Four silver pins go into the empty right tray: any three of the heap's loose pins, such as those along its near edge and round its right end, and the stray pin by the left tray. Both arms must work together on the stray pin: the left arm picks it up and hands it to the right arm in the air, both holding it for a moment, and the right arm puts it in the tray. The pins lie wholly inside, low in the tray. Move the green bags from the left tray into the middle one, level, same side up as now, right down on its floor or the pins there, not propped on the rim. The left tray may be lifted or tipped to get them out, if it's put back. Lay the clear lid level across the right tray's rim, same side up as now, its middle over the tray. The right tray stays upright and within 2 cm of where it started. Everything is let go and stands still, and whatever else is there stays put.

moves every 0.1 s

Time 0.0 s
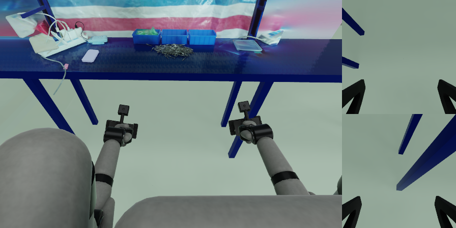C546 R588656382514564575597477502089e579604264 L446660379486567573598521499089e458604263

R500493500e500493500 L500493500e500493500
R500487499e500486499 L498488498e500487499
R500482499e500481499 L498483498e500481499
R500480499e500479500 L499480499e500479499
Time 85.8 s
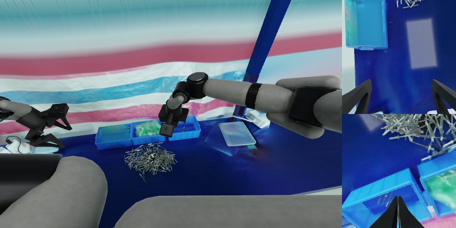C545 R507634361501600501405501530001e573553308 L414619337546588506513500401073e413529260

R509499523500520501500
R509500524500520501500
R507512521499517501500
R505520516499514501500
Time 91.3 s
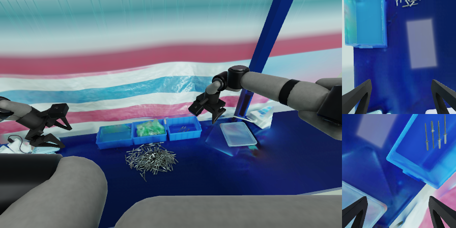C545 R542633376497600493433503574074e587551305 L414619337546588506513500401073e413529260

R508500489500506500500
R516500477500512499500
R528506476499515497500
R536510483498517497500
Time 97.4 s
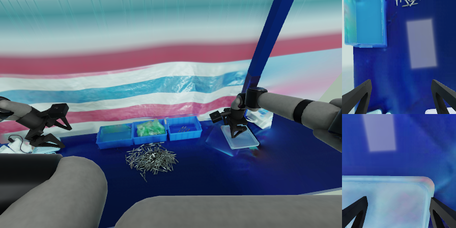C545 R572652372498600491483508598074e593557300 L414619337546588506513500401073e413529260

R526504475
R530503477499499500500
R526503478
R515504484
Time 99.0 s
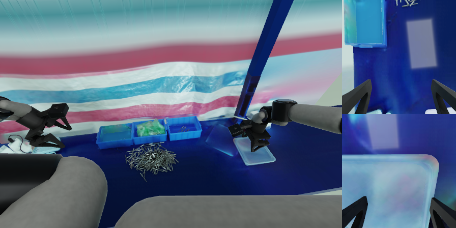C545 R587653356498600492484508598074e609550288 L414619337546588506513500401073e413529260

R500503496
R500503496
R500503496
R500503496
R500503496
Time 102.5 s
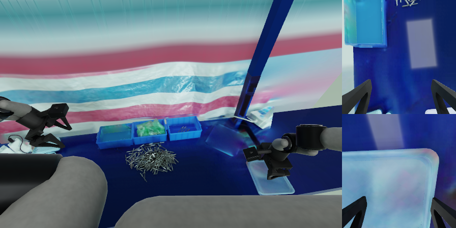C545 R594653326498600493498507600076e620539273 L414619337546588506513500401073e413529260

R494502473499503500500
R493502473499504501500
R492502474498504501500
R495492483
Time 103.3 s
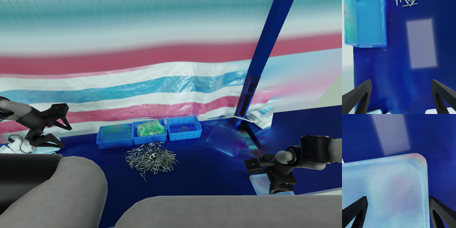C545 R591652314496599490502510599074e622536269 L414619337546588506513500401073e413529260

R503505507
R503504507
R504504506
R504505505
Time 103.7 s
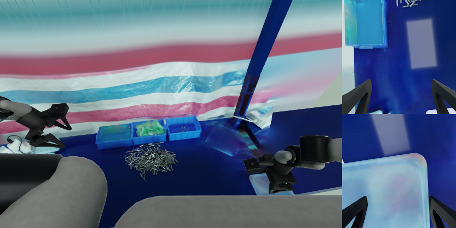C545 R591652314496599490502510599074e622536269 L414619337546588506513500401073e413529260

R505504505
R505504505
R506504504 B500500505
R506504504
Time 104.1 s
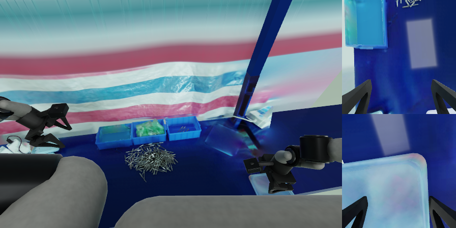C545 R590652314496599490502510599073e621536269 L414619337546588506513500401073e413529260

R505504505
R504505505
R502505506
R501505507 B500500494
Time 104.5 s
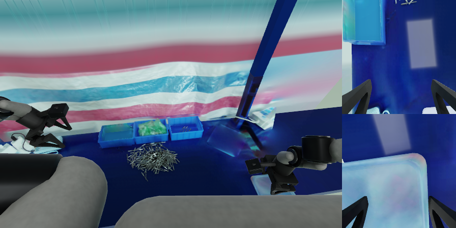C545 R592652313496599489503511599073e622535269 L414619337546588506513500401073e413529260

R500505508 B500500492
R498505510 B501500489
R498505510 B501500487
R496505511503499500500 B501500484
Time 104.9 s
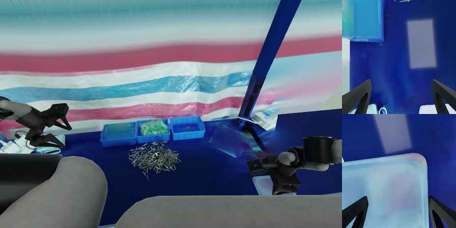C545 R593652312497599488504512599073e622535268 L414619337546588506513500401073e413529260

R495505512503499500500 B501500483
R495505513503498501500 B501500481
R494505514503498501500 B501500479
R493505514504498501500 B501500477
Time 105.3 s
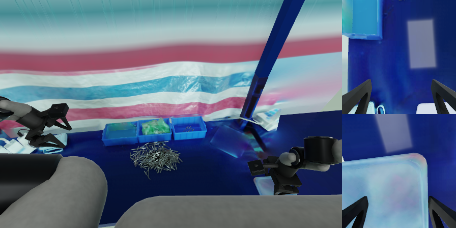C545 R594652311498599487505513599072e622535268 L414619337546588506513500401073e413529260

R492505515504498501500 B501500476
R491506515504498501500 B502500474
R491506516504498502500 B502500473
R490506516504497502500 B502500472
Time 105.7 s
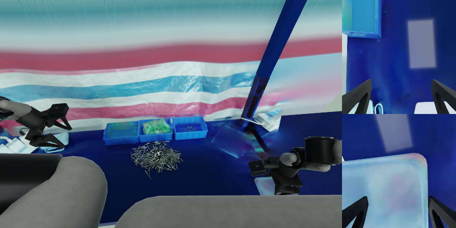C545 R591653312498599487507513599072e618535269 L411619341546588505512500401073e409530264

R490506517504497502500 B502500471
R489506517504497502500 B502500470
R489506517504497502500 B503500470
R489506517505497502500 B503500469
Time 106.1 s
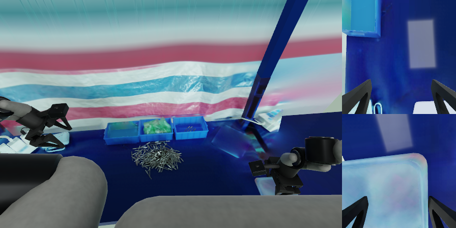C545 R592653312498599487507513599072e618535268 L410619341546588505512500401073e409530264

R488506517505497502500 B503500468
R488506517505497502500 B503500467
R487506518505497502500 B503500466
R486506518505497502500 B503500465
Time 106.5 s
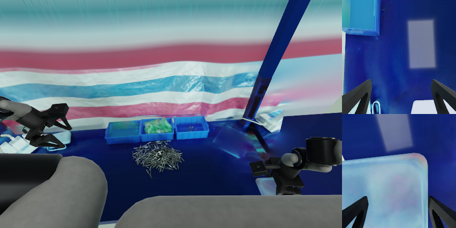C545 R592653312499599487507513599072e618534268 L411619341546588505511500401073e409530264

R486506519505497502500 B504500464
R486505519505497502500 B504500464
R486503518505497502500 B504500464
R486501518505497503500 B504500464
R486499518505497503500 B504500464
R486497518505497503500 B504500464
R487489513505497502500 B504500464
R487481509505497502500 B505500464
R492470503504497502500 B505501463
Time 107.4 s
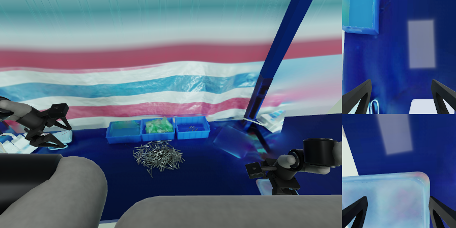C545 R587649307495599487504513599074e619532264 L412618339546588505511500401073e410529263

R507463503505499499500 B504500461
R510473507504500498500 B503500464
R505487510503500499500 B501500472
R503494513504500499500 B501500485
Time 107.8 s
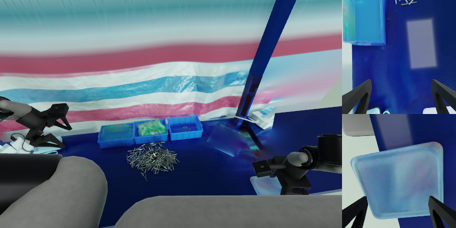C545 R593643306496599488504512599074e623526262 L414619338546588506512500401073e413529261

R501494513504499499500 B501500495
R500494514504499500500
R500494514504499500500
R501496512503499499500
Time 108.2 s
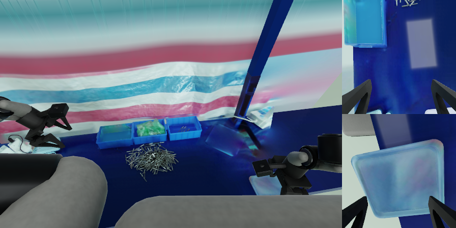C545 R592642307496599488503512599074e623526262 L414619337546588506513500401073e413529260

R501497509
R500498506
R500499504
R501500503
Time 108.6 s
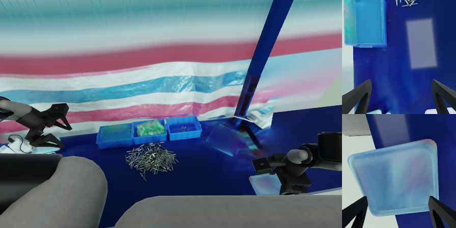C545 R592642308497599490503510599074e623526262 L414619337546588506513500401073e413529260

hold
hold
hold
hold
R506501492504504505460
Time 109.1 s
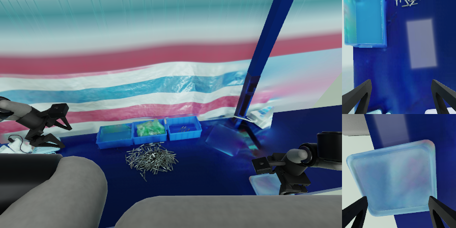C545 R592641309495600492502508600067e623525261 L414619337546588506513500401073e413529260

R511500486508507509460
R518502476508510511467
R516503474508510511487
R516504471507510511500
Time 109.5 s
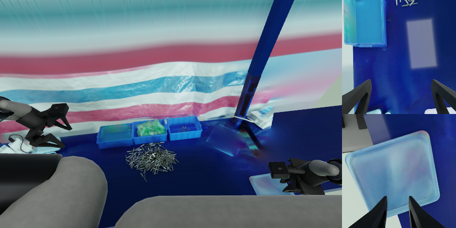C545 R597640305480598508512494599026e623520254 L414619337546588506513500401073e413529260

R516503473507509511500
R516503475507510511500
R515503474508510511500
R514503474508509511500
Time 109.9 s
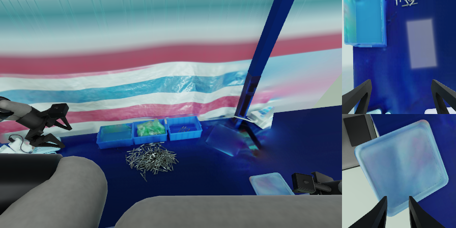C545 R603640298466591525525484595026e623517250 L414619337546588506513500401073e413529260

R515503474507510511500
R515502476507510511500
R514502474507509511500
R508503482495524515500
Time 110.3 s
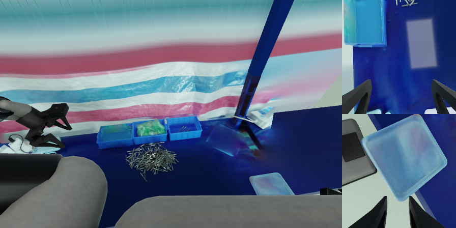C545 R610640290457581539544480588026e624519250 L414619337546588506513500401073e413529260

R502504489481538520500
R495502495477541523500
R499501494477542521500
R500502491476542521500
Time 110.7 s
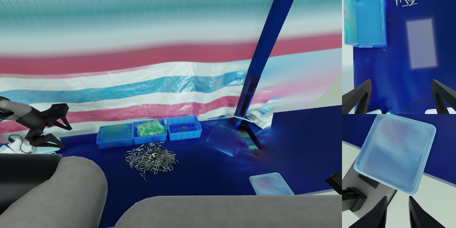C545 R609641290456580540585523546026e623518249 L414619337546588506513500401073e413529260

R497501493477541522500
R498500496477541521500
R499498499478541521500
R500500502491526519500
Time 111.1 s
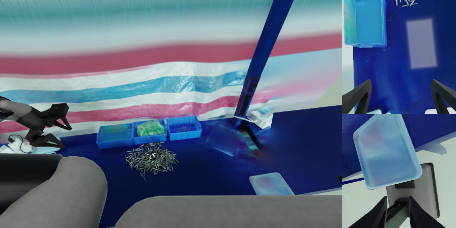C545 R608641289454579540582555484026e623517248 L414619337546588506513500401073e413529260

R500505500504511517500
R503511496507507515500
R497512495506507516500
R496511496506507516500
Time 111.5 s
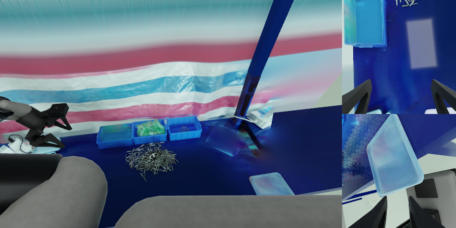C545 R609643289443563552565574482026e624524251 L414619337546588506513500401073e413529260

R499511496507507516500
R499511497507507516500
R498511497507506516500
R498511497507506516500
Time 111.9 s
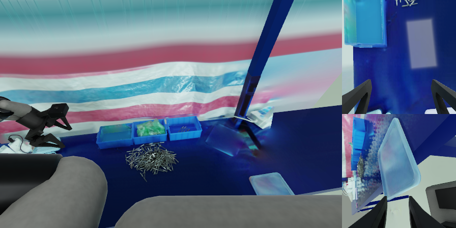C545 R609646289436543563545588486026e626535254 L414619337546588506513500401073e413529260

R499511497507507516500
R499512495506507516500
R498512494506507516500
R498508496503504510500
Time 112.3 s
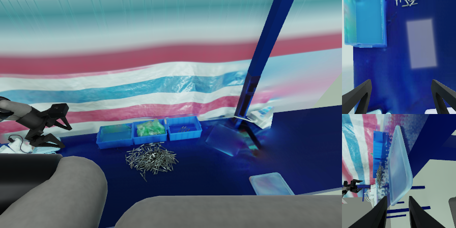C545 R610649289434523572525596492026e625548255 L414619337546588506513500401073e413529260

R497508496503504509500
R499506498505505511500e500525490
R500508496504505510500e500523489
R495510486502504512500
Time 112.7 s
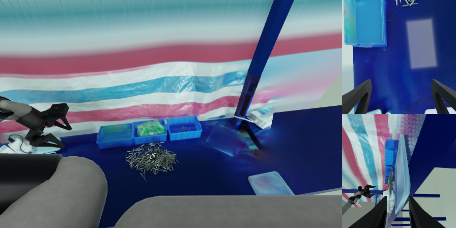C545 R610650291436508577512599499026e625556253 L414619337546588506513500401073e413529260

R498512485502505513500
R499508496504504510500
R497504499502502505500
R500502497e501503494
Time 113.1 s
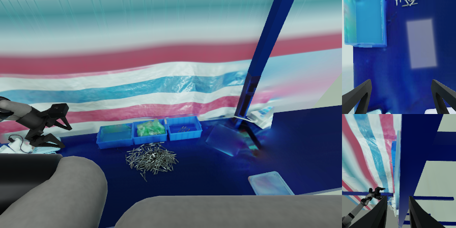C545 R610653289439498579501600503026e623564251 L414619337546588506513500401073e413529260

R500501497e502501494
R499503494
R500503493
R501502498
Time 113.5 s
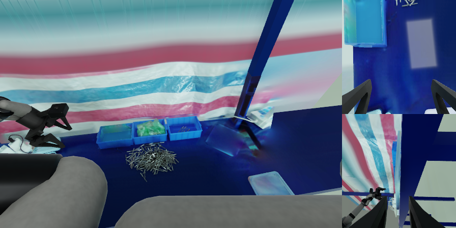C545 R609653289439498579500600503026e623564250 L414619337546588506513500401073e413529260

hold
hold
hold
hold
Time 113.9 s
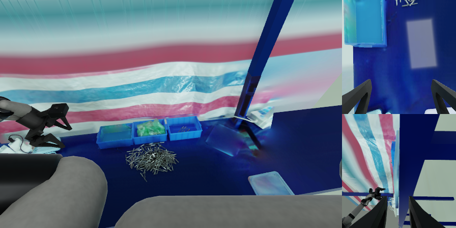C545 R610653288439499579501600502026e623564250 L414619337546588506513500401073e413529260

hold
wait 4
R494500507500500500495
R491500512500500500495
R492499512
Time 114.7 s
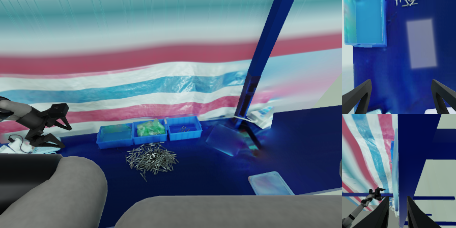C545 R607653290439499579500600501021e623563250 L414619337546588506513500401073e413529260

R495499512
R494500510
R495500509e502500495
R496500508e503500493
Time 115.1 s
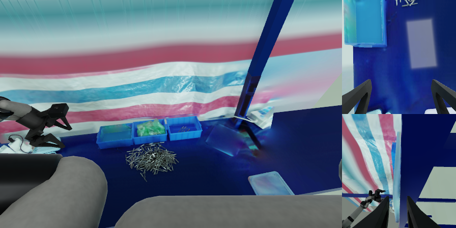C545 R605652296439497579500600503021e624563250 L414619337546588506513500401073e413529260

R496501502
R498504496
R497502501
R495501504
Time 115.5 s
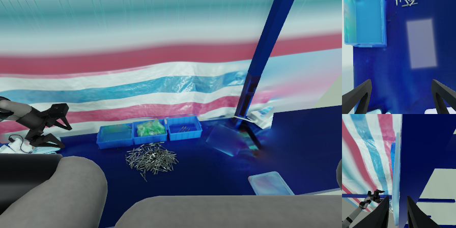C545 R604653296439499579501600502021e624563249 L414619337546588506513500401073e413529260

R496500504500500501480
R498500502500501501480
R500500501500501500493
hold
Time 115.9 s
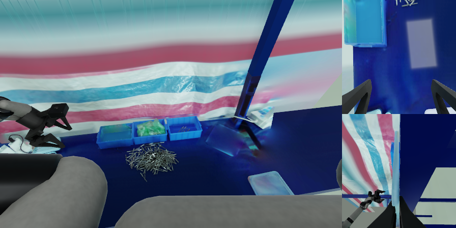C545 R603653296439499579500600501003e624563249 L414619337546588506513500401073e413529260

hold
hold
hold
hold
